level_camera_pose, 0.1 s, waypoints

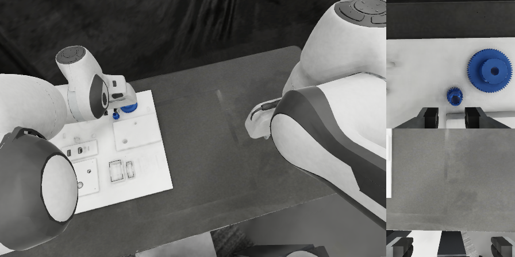R 198 474 228, 2 100 -3, 96 -1 29, 77. L -284 730 415, 2 100 2, 97 -2 23, 25. Camera 790, -1 90 43, 100 1 0
R550619307502600497596499529077 L429683354502600502597498523025

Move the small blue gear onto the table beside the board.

R550619307502600497596499529078 L430685355500600500597500525028
